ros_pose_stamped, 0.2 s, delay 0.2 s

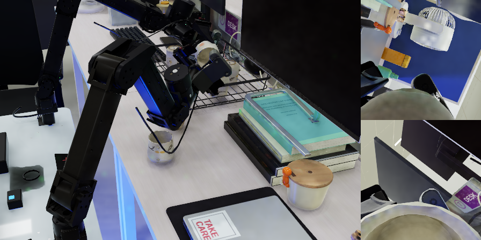R 440 38 223, 65 68 35, 60 -16 -78, 87. L 449 62 221, 23 -96 -18, 34 -9 93, 68. Camera -10 -1026 674, 29 82 -50, 94 -33 0
right_pose: {position: {x: 0.4405, y: 0.0379, z: 0.2232}, orientation: {x: -0.566, y: 0.053, z: -0.511, w: 0.645}}
right_gripper: {position: 0.0870}
left_pose: {position: {x: 0.4488, y: 0.0619, z: 0.2207}, orientation: {x: 0.738, y: 0.210, z: -0.026, w: 0.641}}
left_gripper: {position: 0.0682}

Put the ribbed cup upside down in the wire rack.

right_pose: {position: {x: 0.4115, y: 0.0162, z: 0.2169}, orientation: {x: -0.624, y: 0.024, z: -0.495, w: 0.604}}
right_gripper: {position: 0.0878}
left_pose: {position: {x: 0.4593, y: 0.1005, z: 0.2156}, orientation: {x: 0.764, y: 0.184, z: 0.046, w: 0.617}}
left_gripper: {position: 0.0461}
